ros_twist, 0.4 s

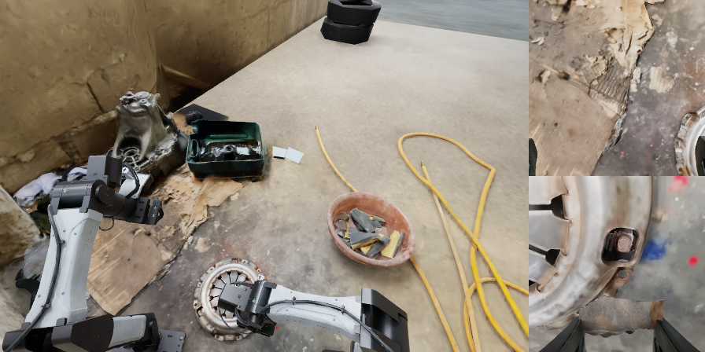R 73 -5 74, 3 4 -100, -17 -98 -5, 44. L 270 351 304, 45 -1 -89, -2 -100 -1, 98. Camera -83 -19 882, 68 4 -73, 10 -99 3

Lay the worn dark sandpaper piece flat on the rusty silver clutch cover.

right_twist: {linear: {x: 0.060, y: 0.175, z: 0.004}, angular: {x: -0.04, y: -0.15, z: 0.00}}
right_gripper: {position: 0.040}
left_twist: {linear: {x: 0.000, y: 0.000, z: 0.000}, angular: {x: 0.00, y: 0.00, z: 0.00}}
left_gripper: {position: 0.098}
